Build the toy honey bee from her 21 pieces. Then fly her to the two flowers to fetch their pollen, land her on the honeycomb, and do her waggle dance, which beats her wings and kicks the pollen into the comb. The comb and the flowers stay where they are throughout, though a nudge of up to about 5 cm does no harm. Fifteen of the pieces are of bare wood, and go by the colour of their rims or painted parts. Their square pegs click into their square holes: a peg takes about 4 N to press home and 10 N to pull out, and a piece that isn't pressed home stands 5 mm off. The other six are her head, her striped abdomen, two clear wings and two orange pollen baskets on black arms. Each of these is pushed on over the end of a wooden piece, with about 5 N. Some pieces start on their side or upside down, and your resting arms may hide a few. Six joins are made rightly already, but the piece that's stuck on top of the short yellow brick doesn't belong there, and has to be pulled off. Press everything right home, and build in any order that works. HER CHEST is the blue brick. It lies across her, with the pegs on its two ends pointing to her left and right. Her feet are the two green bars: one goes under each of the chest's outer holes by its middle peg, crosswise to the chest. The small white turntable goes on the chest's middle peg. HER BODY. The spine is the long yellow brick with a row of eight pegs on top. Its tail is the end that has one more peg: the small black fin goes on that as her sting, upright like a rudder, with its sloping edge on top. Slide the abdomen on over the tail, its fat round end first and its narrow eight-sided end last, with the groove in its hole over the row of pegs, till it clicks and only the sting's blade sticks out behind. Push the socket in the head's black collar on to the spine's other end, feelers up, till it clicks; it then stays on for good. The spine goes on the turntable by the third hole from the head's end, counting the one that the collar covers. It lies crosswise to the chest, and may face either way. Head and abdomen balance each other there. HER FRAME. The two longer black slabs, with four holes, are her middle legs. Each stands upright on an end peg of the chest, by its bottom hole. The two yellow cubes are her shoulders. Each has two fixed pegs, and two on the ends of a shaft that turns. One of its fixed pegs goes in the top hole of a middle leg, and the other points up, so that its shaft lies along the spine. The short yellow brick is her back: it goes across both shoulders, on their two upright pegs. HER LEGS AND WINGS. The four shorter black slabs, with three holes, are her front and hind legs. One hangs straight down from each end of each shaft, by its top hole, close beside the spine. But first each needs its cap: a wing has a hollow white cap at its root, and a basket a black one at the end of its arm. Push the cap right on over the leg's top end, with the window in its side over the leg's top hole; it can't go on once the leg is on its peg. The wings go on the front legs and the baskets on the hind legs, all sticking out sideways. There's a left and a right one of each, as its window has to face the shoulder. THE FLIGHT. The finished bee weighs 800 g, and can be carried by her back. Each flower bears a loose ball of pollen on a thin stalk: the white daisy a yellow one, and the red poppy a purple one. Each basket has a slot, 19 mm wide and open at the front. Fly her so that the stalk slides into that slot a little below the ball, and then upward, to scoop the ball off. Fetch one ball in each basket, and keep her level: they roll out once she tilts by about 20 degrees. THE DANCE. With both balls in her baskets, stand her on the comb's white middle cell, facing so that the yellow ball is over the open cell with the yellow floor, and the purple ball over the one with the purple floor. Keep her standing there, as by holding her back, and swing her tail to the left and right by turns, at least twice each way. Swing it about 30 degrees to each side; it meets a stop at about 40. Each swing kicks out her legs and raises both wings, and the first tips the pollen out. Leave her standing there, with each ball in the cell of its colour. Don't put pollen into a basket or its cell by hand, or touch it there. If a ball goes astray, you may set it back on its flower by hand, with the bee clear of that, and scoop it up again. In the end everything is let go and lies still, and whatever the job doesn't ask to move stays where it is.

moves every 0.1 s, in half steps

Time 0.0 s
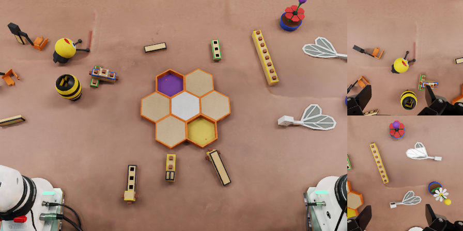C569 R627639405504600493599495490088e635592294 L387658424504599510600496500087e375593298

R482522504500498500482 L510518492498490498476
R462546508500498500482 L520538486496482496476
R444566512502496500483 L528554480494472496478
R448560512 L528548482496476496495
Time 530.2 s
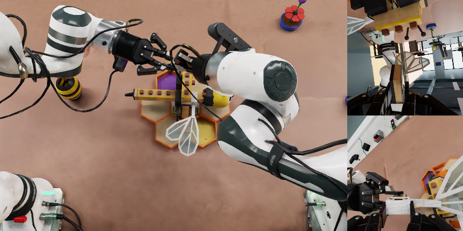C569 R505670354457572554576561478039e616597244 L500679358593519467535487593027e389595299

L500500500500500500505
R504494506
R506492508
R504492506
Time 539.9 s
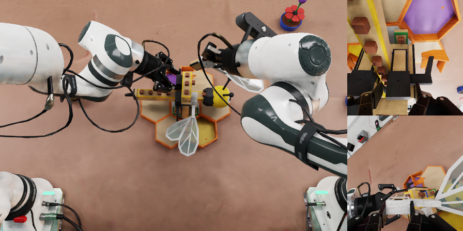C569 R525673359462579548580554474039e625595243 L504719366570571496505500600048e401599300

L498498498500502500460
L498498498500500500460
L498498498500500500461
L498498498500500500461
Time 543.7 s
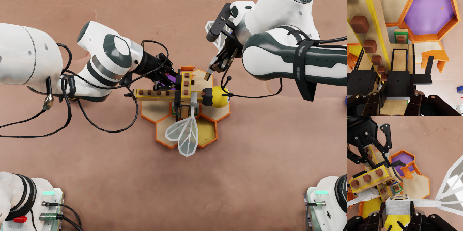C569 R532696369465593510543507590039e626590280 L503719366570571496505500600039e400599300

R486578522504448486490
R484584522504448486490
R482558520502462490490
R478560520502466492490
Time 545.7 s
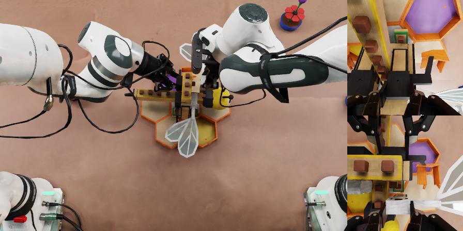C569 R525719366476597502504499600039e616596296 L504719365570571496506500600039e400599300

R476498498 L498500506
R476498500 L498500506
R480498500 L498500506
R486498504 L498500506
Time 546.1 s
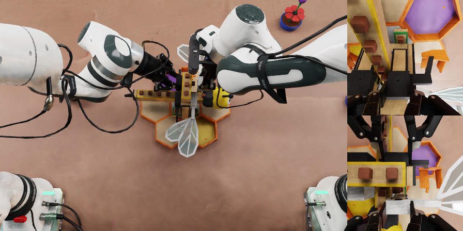C569 R522719365475597501505500600039e616596297 L503719366570571496506500600039e400599300

R496498506 L498500504
R502498508 L500500504
R506498506
R506498500
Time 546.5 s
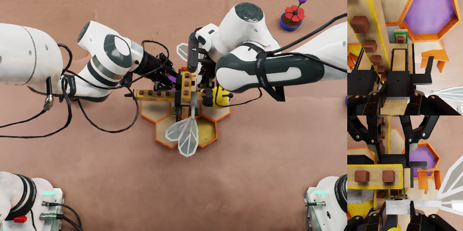C569 R522719367474597501506500600039e615597298 L503719366570571496506500600039e400599300

R504498496
R502498494
R502498494
R504498496
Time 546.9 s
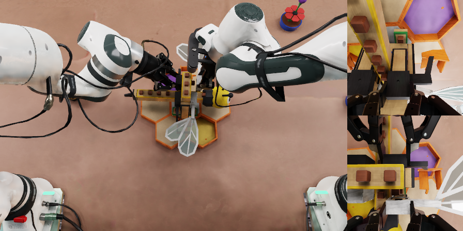C569 R522719366474597501506500600039e615596298 L503719366570571496505500600039e400599300

R504498498
R504498500
R504496500
R502496500
R502496500
R502496500
R502496500
R502496500
R504496500
R504498500
R502496498500502500490
R500494496500504502490
R498492494
R498492492
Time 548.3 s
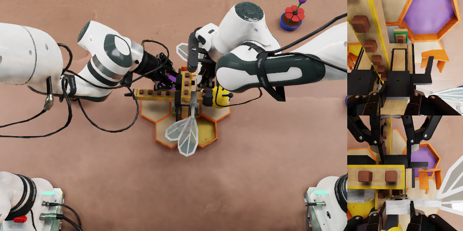C569 R522718366474597501505500600039e615596298 L503719366570571496505500600039e400599300

R496494492
R496496490
R496498490
R494498490
R494500490
R492500490
R492500490
R490500490
R492500490
R492500490
R492500490
R492500490
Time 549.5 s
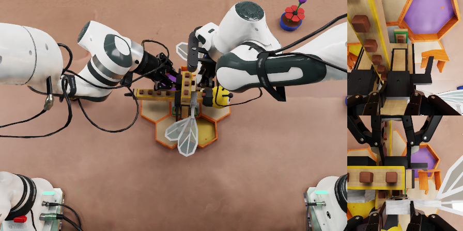C569 R521718366474597502506500600039e616596297 L503719366570571496505500600039e400599300

R492500492
R494500494
R496500496
hold
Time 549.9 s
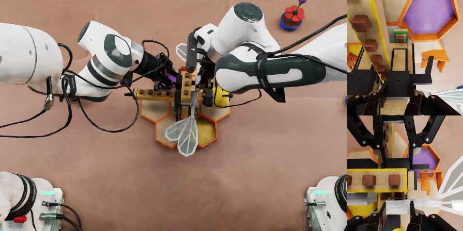C569 R521718365474597501507500600039e615596297 L503719366570571496505500600039e400599300

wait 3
R496500498
R494500498
R494500498
R494500498
R494500498
R492500498
R492500498
R492500500
R492502500
R492502500
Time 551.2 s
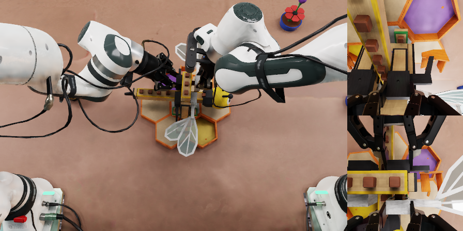C569 R520717365474597502507500600039e615596297 L503719366570571496505500600039e400599300

R492504500
R492504500
R490504500
R488504500
R488504500
R488504500
R488504500
R488504500
R488504502
R488504502
R488504502
R488504502
R488504502
R494502500
R500502500
R506502500
R512500498
R510502500500500500490
R508506500
R508506500
R506506500
R506506500
R506506500
R506506500
R506506500
R506506500
R506506500
R506504500
R506504500
R506504500
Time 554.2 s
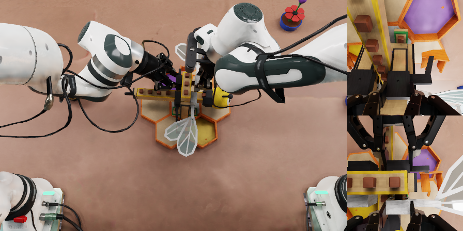C569 R520718365474596502508500600039e615596297 L503719366570571496505500600039e400599300

R506504500
R506502500
R506502500
R506502500
R506502500
R504500500
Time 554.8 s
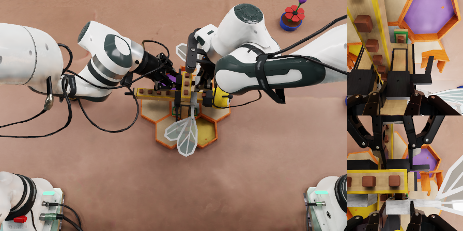C569 R520718365474596502508500600039e615596297 L503719366570571496505500600039e400599300

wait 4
R500498500
hold
R498498500
R496498502
R496498502
R496498502
R494498502
R494498502
R492498502
R490498502
R490498502
R488498502
R486498502
R486498502
R486498502
R486498502
R486498502
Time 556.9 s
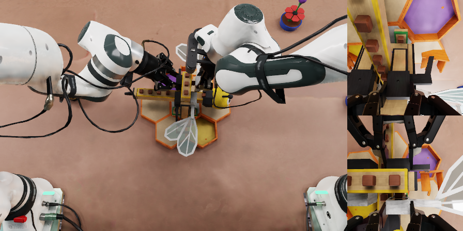C569 R520718365474596502508500600039e615596297 L503719366570571496505500600039e400599300

R486498502
R488500502
R490502502
R492504502
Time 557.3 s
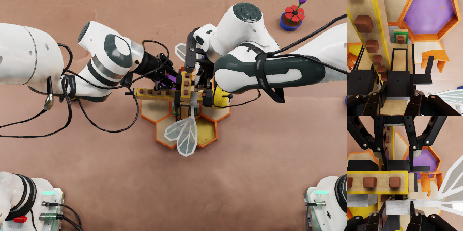C569 R520718365474597501507501600039e615596297 L503719366570571496505500600039e400599300

R492502502
R492502500
R492502500
R494500500
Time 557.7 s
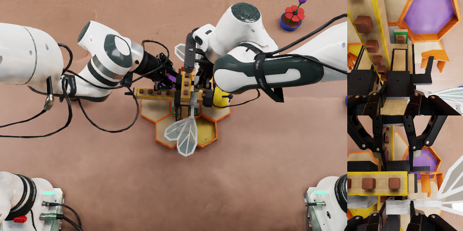C569 R519718365474597501508501600039e615597298 L503719366570571496505500600039e401599300

R494500500
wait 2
R504498500
R510498498
R516496498
R522496498
R528496496
R526498498
R522502498
R522502498
R520502498
R520502498
R520502498
R520502498
R520502498
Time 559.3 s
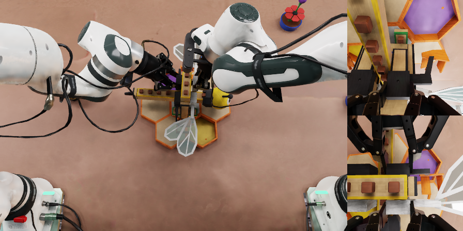C569 R518718365474597501508501600039e614597298 L503719366570571496505500600039e401599300

R518500498
R518500498
R518500498
R516500498
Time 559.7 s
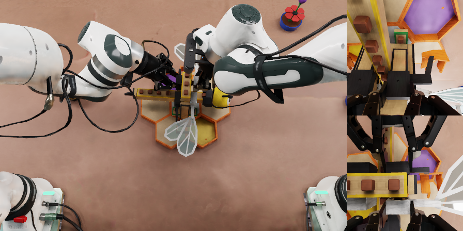C569 R519718365474596502508500600039e615597298 L503719366570571496505500600039e401599300

R514500498
R508498498
R500494500
R492490500
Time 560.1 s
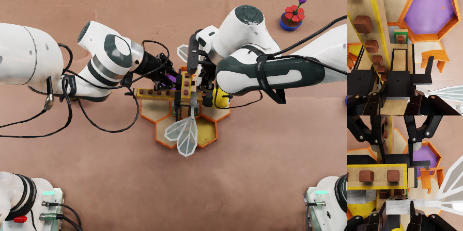C569 R522720365474597502508501600039e615596297 L503719366570571496505500600039e401599300

R492490500
R492492500
R494494500
R496498500
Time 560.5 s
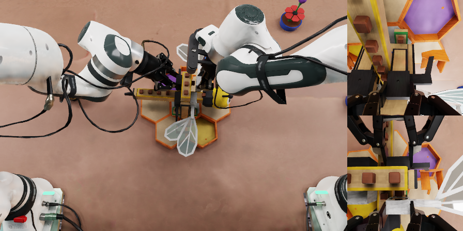C569 R521718365474596502508500600039e616596297 L503719366570571496505500600039e401599300

R496500500
hold
hold
hold
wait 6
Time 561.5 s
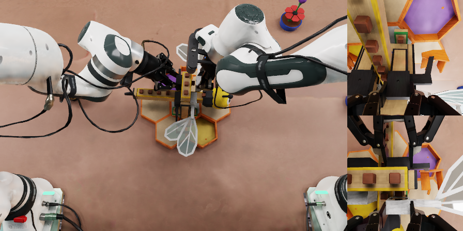C569 R521718365474596502508500600039e616596297 L503719366570571496505500600039e401599300

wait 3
R496502500
R496502500
R494502500
R494504502
R494504502
R494504502
R494504502
R494504502
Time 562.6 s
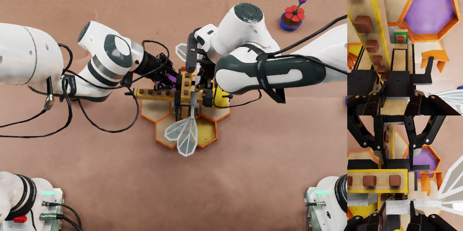C569 R520718365474596502507500600039e615596297 L503719366570571496505500600039e401599300

R494504500
R494504500
R496504500
R494502500
R492502500
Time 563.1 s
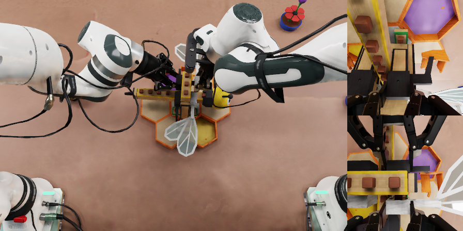C569 R520718365474596501507501600039e615596298 L503719366570571496505500600039e401599300

R492502500
R492500500
R494500500
hold
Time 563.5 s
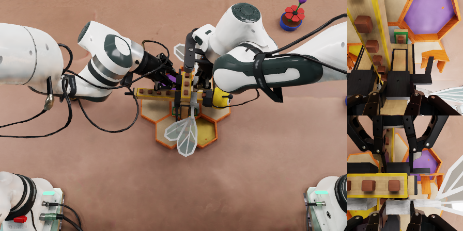C569 R519718365473596501507501600039e615597298 L503719366570571496505500600039e401599300

hold
hold
hold
R490500500 L502498500
R480498500 L504498500
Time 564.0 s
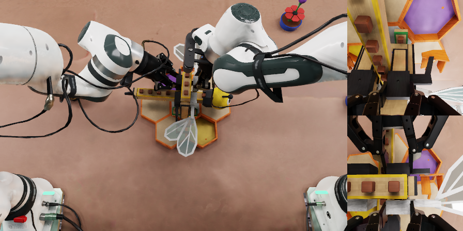C569 R518718365474596501508501600039e614597298 L503719366570571496505500600039e401599300

R462494500500502500490 L516496496500502498490
R444490498498504502490 L530492492
R434488496502502508490 L538490490
R430486496508500516490 L546488488498504496490
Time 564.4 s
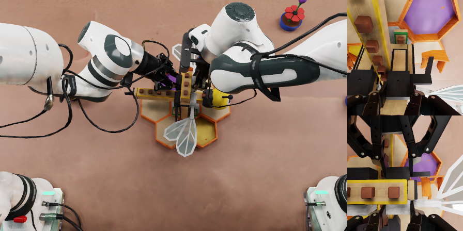C569 R517718365475597501509501600039e614597299 L503719366570571496506500600039e401599300

R430486498510496516490 L546488488
R430486498512492516490 L546488488
R432486498508492512490 L546488488
R432486498502494508490 L546488488
R446488498504496508490 L538490490498502496490
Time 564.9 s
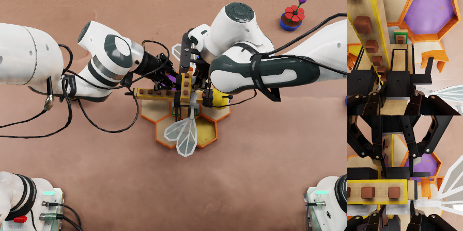C569 R517718365476597501508501600039e613597299 L503719366570571496506500600039e401599300

R458492498504498508490 L528492492
R460492498504500510490 L528492492
R468494500504500508490 L522494494500500498490
R476496500504500506490 L516494496
R482498500504500506490 L512496498
R488498500 L508496498
R494500500502500504490 L504498500
R500502502 L500498500
R506502502 L496500502500500500490
R506502502 L496500502
R506502502 L496500502
R506502502 L496500502
R506502502 L496500502
R506502502 L496500502
R508502502 L496500502
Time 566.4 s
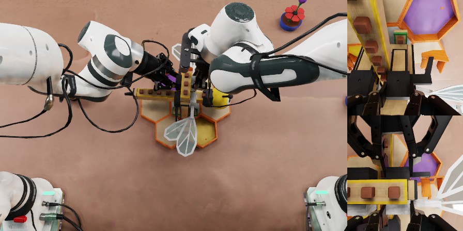C569 R517718365475597501508501600039e613597299 L503719366570571496506499600039e401599300

R508502500
R508502500
R508502500
R514502500502500500490 L492500502
R520504500 L486502504
R520504500 L486502504
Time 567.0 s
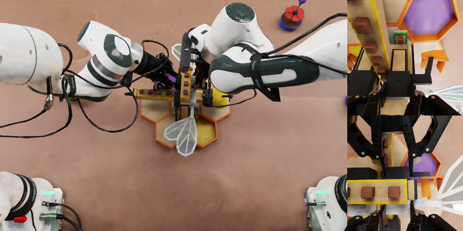C569 R516718365475597501508501600039e613597299 L503719366570571496506500600039e400599300

R524504500500500498490 L484504504500498502490
R528506500 L480504506
R528506500 L480504504
R528506500 L480504504
R528506500 L480504504
R528506500 L480504504
R528506500 L480504504
R528506500 L480504504
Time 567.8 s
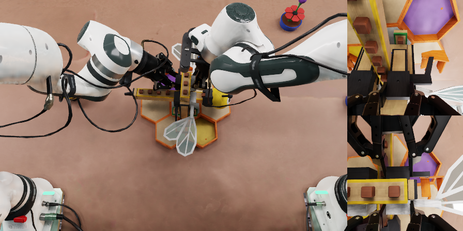C569 R516718365474597501509501600039e613597299 L503719366570571496506500600039e400599300

R528506500 L480504504
R528506500 L482504504
R528506500 L482504504
R528506500 L482504504
R522506500 L486504502
R514506500 L490504502
R508506500500500498490 L496504502500500500490
R500504500 L500504500
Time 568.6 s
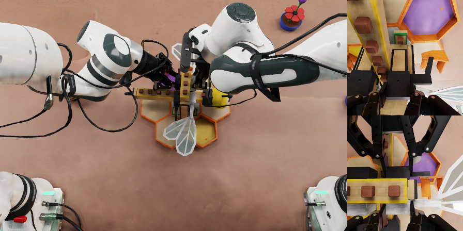C569 R516718365474597501509501600039e613597299 L503719367570571496506500600039e400599300

R500504500500500500514 L500504500500500500514
R500506500500500500513 L500504500500500500513
R500504500500500500513 L500504500500500500513
R500504500500500500508 L502504500500500500507
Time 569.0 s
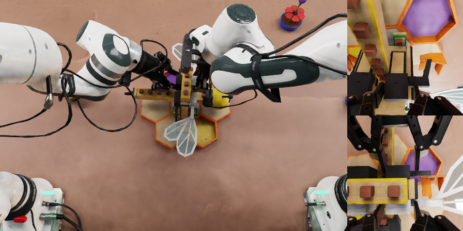C569 R517719365475597501509501600052e614597299 L502720367570571496505500600052e400599300

R494498504 L508502496
R490494506 L510500494
R490494506 L510500496
R492494504 L510500496
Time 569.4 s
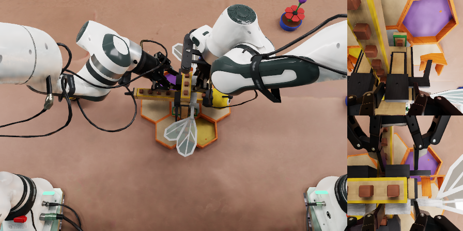C569 R517719365474597501509501600052e614597299 L502720367570571496506500600051e400599300

R492496502 L508500498
R494496502 L506500500
R496496504 L504500504
R502480504 L488486506
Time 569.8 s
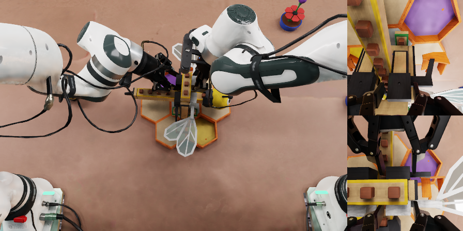C569 R517719365474597502509501600052e614597299 L502720366570571496506500600051e400599300

R508464502 L474472508
R514448500 L460458508
R520438494 L450446502
R526430488 L434444494500506502500
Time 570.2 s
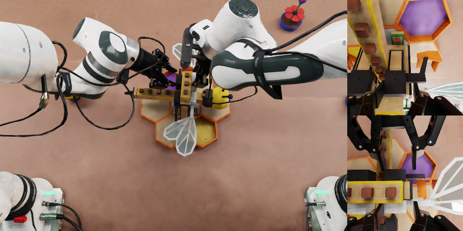C569 R517714367473596503509500600052e615596298 L500717369570571497506498600051e398598299

R528426484 L424446492500510502500
R524444484 L406460492502522506500
R520464484 L394476492504532508500
R516482486 L388490492506540510495
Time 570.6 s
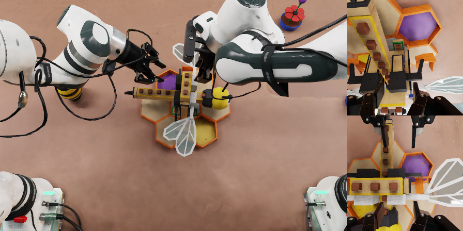C569 R518706367473596503509499600052e618594294 L488712370568573491518495598051e392595297

R514494486 L386498494508546510495
R514498486 L416500490506534508495
R512496488 L418500492506536508500
R510494492 L416500492508540508500
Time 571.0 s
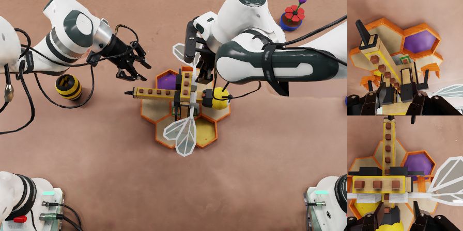C569 R519706366474597501509501600052e618594293 L475714370562576482536492593046e388595297

R508494494 L434496492506532506500
R506496496 L426494502508534506500
R506500498 L418494504510540508500
R504504498 L432492502508532508500
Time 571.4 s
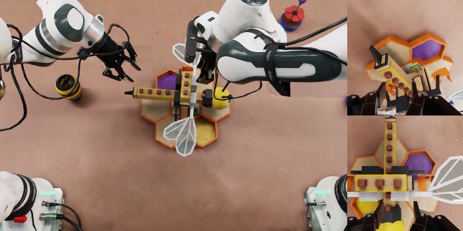C569 R520705365474597501508501600052e618594292 L464715371556579475553489584046e387595298

R504504500 L424492506508534508500
L416496506508540510500
L432494504506532508500
L424496508508534508500
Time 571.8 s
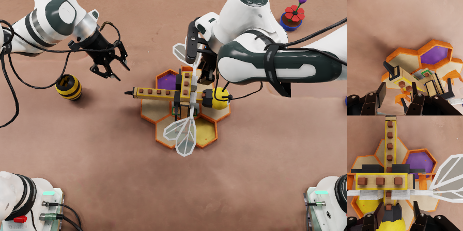C569 R520706365475597501509501600052e619594292 L454715372548582470566487574046e385595299

R498500504 L416500510508538510500
R498500502 L430500506506532508500
R498500502 L424500510506534510500
R498500502 L414502512508540510500
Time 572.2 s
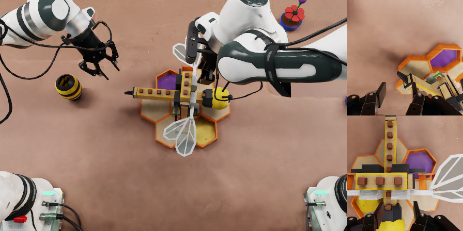C569 R520706365475597501509501600052e619594292 L444716372540585467578486561046e384595300

L430502510506532510500
L422502512506536510500
L414506512508540512500
L430504510506532510500
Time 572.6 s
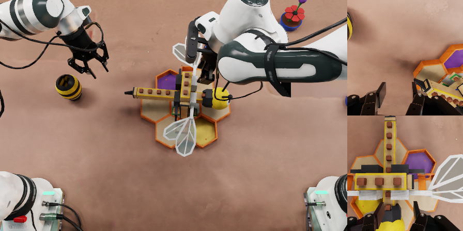C569 R520705365474597501509501600052e619594292 L434717374531588465588486545046e383595300

L422504514506534510500
L412506514508538512500
L426504512506532512500
L420502512506534512500
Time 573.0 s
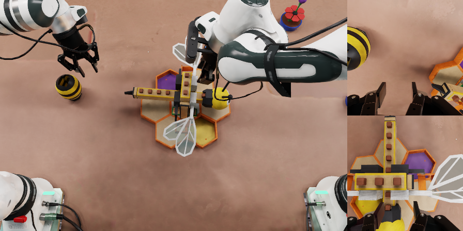C569 R520706365474597501509501600052e619594292 L423719375522591465595488529046e382595300

L412502512508540512500
L426500510506532510500
L418498512506534510500
L410500510508538512500
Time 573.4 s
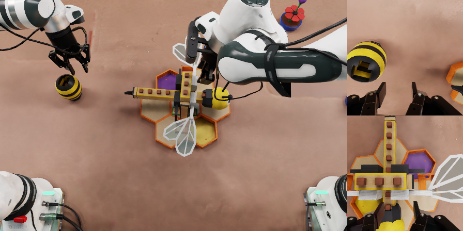C569 R520706365474597501509501600052e619594292 L413720377512593466599491511046e382595300

L424498508506530510500
L424498506508530510500
L426498504508530510500
L426498502508532510500
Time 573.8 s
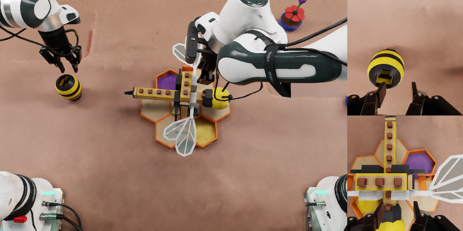C569 R520706365474597501509501600052e619594292 L404721379503594467600495494046e381595301

L442498500508522506500
L448496498508520506500
L452494496508518504500
L454494496508516504500
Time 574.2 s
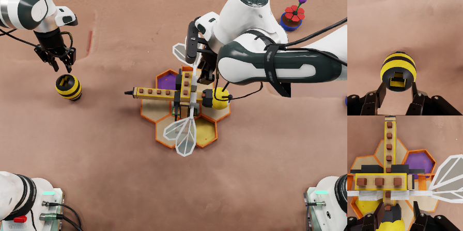C569 R520706365474597501509501600052e619594292 L398722380498595469599497484046e380594300

L458492494508514504500
L460492494508512504500
L462492494506512504500
L464492494506512504500
